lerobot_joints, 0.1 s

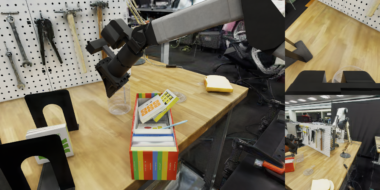R joints 23 153 133 -25 0 0, 596 252 92, 65 27 -71, 39 -92 0, 5. Camera 117 524 383, 66 -58 -48, -67 -74 -3
{"j1.pos": 23.0, "j2.pos": 153.0, "j3.pos": 133.4, "j4.pos": -25.4, "j5.pos": 0.3, "j6.pos": 0.0, "grip.pos": 6}

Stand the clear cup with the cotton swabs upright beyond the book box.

{"j1.pos": 23.0, "j2.pos": 153.2, "j3.pos": 130.3, "j4.pos": -22.1, "j5.pos": 0.4, "j6.pos": 0.3, "grip.pos": 0}
